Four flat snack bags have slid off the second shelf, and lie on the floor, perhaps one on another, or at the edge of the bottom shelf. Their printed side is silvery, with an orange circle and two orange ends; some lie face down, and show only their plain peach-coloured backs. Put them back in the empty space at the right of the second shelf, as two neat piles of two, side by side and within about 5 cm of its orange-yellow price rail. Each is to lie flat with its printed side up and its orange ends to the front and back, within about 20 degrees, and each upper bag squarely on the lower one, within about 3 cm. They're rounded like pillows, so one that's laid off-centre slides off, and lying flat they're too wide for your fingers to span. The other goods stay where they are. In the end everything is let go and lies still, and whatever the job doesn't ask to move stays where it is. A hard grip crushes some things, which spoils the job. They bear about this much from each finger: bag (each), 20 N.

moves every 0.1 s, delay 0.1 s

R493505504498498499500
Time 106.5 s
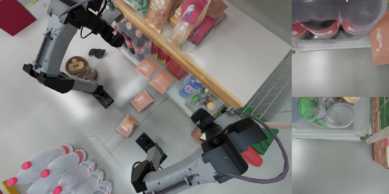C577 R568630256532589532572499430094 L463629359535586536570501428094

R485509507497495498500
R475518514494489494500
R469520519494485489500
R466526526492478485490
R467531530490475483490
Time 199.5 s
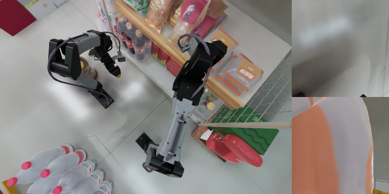C577 R572607326572524566517403516033 L453687331539579452549439438094

R499507492
R498502492
R498502492
R498502492
R498502492
R498502492
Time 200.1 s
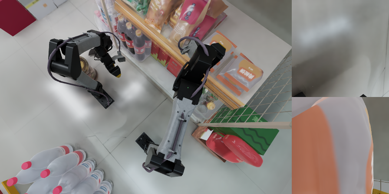C577 R572609325571524566517403517033 L453687331539579452549439438094

R499501493
R499501495
R499501498
hold
hold
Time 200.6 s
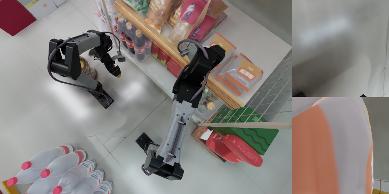C577 R571609324571524566517403517033 L453687331539579452549439438094

hold
R500502499
R501504498
R501502499500500500514
R502500500500500500505
R502499502500500500505
R502498502
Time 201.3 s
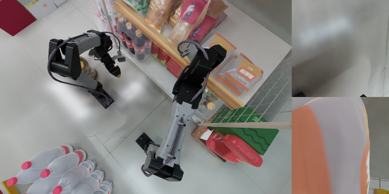C577 R571609323571524566516403517041 L453687331539579452549439438094

R501497503500500500508
R502496503500500500506
R499496500
R497498498
R491497493
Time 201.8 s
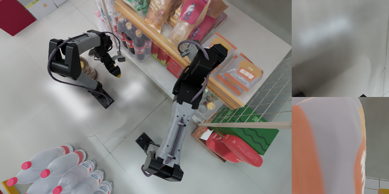C577 R571608322571524566516403517049 L453687331539579452549439438094

R485498488
R477497481
R472496478
R468493476
R468491474
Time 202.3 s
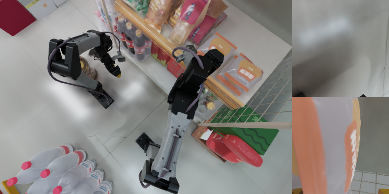C577 R563605314570523568515403517049 L453687331539579452549439438094

R469490474
R471489475499503502500
R472487475499503502540
R473481476501503502540
R476473478504503501523
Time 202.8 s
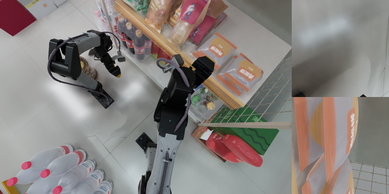C577 R550601302569527567516404523089 L453687331539579452549439438094

R480471479505504500505
R486477485505504500500
R491485492503504501500
R496492497502504501500
R498495501502503501500
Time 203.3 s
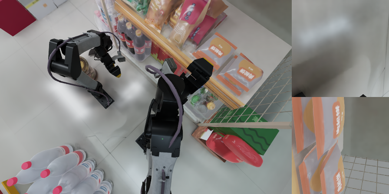C577 R544593295570525567516403519093 L453687331539579452549439438094

R499497503
R499497504
R499497504
R498497504
R499500505
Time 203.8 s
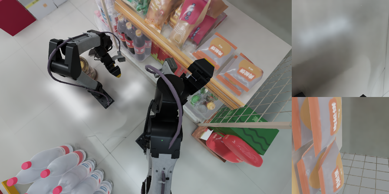C577 R543592295571523567516403517093 L453687331539579452549439438094

R499503505
R500503504
R500501502
hold
hold
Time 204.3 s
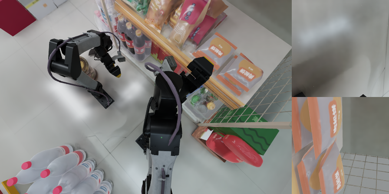C577 R543592296571524566517403517093 L453687331539579452549439438094

hold
hold
hold
hold
hold
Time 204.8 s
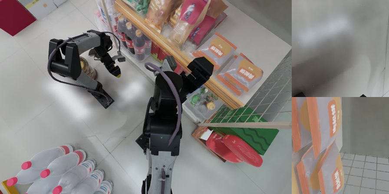C577 R543592296571524566517403517093 L453687331539579452549439438094

hold
hold
hold
hold
hold
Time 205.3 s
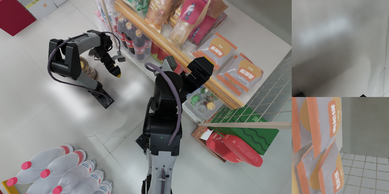C577 R543592296571524566517403517093 L453687331539579452549439438094

hold
hold
hold
hold
hold
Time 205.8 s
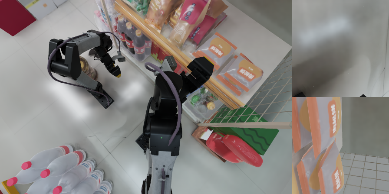C577 R543592296571524566517403517093 L453687331539579452549439438094

done
